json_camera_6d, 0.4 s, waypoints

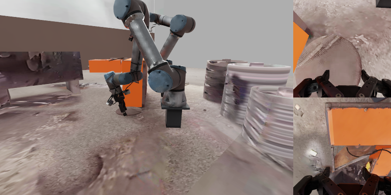R -168 -576 1460, -47 84 28, -5 29 -95, 88. L -158 117 1083, 29 88 38, 13 36 -93, 88. Camera 453, 0 -95 -30
{"right": {"position": [-0.168, -0.576, 1.460], "rotation": [0.881, 0.463, 0.097, -0.049, 0.294, -0.955], "gripper": 0.088}, "left": {"position": [-0.158, 0.117, 1.083], "rotation": [0.948, -0.317, 0.007, 0.126, 0.356, -0.926], "gripper": 0.088}}

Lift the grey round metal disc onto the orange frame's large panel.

{"right": {"position": [-0.168, -0.576, 1.460], "rotation": [0.881, 0.463, 0.097, -0.049, 0.294, -0.955], "gripper": 0.088}, "left": {"position": [-0.159, 0.111, 1.085], "rotation": [0.923, -0.385, -0.025, 0.134, 0.381, -0.915], "gripper": 0.088}}
